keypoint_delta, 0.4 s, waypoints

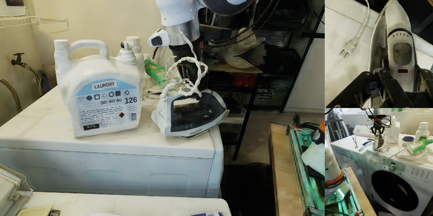R 111 233 533, 32 94 15, 38 1 -92, 35. Camera 358, 2 48 88, 100 -4 0

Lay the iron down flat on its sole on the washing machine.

R498505500512501465486500530
